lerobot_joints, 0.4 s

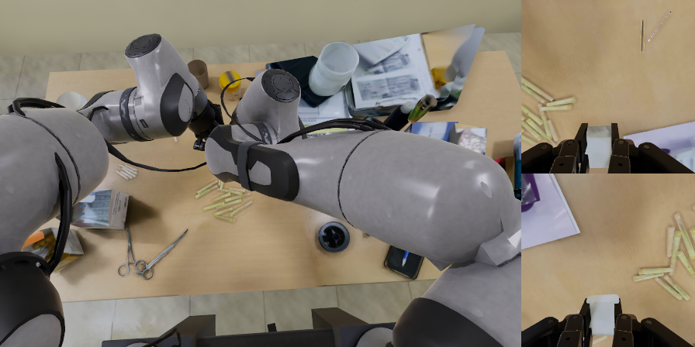R joints 22 26 9 -116 22 156 119, 562 50 100, 11 32 -94, -94 33 0, 28. L joints -9 26 -7 -111 -16 134 -76, 575 86 100, -9 -24 -97, 94 -33 0, 28. Camera 235 -11 839, 31 -2 -95, -6 -100 0
{"right_j1.pos": 21.5, "right_j2.pos": 25.6, "right_j3.pos": 9.1, "right_j4.pos": -116.5, "right_j5.pos": 22.3, "right_j6.pos": 155.6, "right_j7.pos": 118.7, "right_grip.pos": 31, "left_j1.pos": -9.4, "left_j2.pos": 25.6, "left_j3.pos": -7.3, "left_j4.pos": -111.1, "left_j5.pos": -16.5, "left_j6.pos": 133.9, "left_j7.pos": -75.6, "left_grip.pos": 32}

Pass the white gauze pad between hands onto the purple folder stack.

{"right_j1.pos": 21.6, "right_j2.pos": 25.4, "right_j3.pos": 9.1, "right_j4.pos": -116.7, "right_j5.pos": 22.4, "right_j6.pos": 155.7, "right_j7.pos": 118.5, "right_grip.pos": 0, "left_j1.pos": -9.1, "left_j2.pos": 25.5, "left_j3.pos": -7.5, "left_j4.pos": -111.4, "left_j5.pos": -17.1, "left_j6.pos": 134.1, "left_j7.pos": -75.1, "left_grip.pos": 63}
